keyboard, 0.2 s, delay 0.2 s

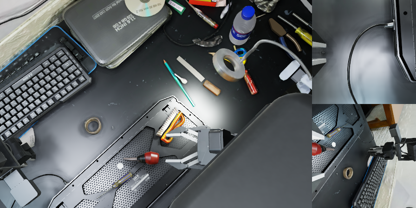R 38 744 58, -89 45 2, 3 1 100, 54. L -351 846 38, 0 100 0, -77 0 -63, 19. Camera 879, 0 98 22, 100 0 0

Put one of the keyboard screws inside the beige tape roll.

L> f5 x1
